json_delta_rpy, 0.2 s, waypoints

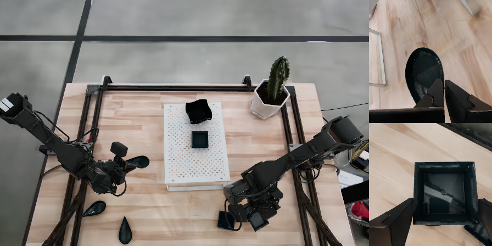R -210 -223 99, -47 -16 -87, -45 89 9, 60. L -45 221 101, 26 -72 -65, -76 26 -60, 1. Camera -305 24 1040, 43 0 -90, 1 -100 0

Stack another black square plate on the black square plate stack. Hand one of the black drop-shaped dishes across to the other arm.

{"right": {"position": {"x": 8.2, "y": 6.8, "z": 11.3}, "rotation": {"roll": -0.1, "pitch": 0.0, "yaw": -2.5}, "grip": 0.63}, "left": {"position": {"x": -0.9, "y": -2.8, "z": 6.0}, "rotation": {"roll": 0.1, "pitch": -0.1, "yaw": 0.1}, "grip": 0.00}}
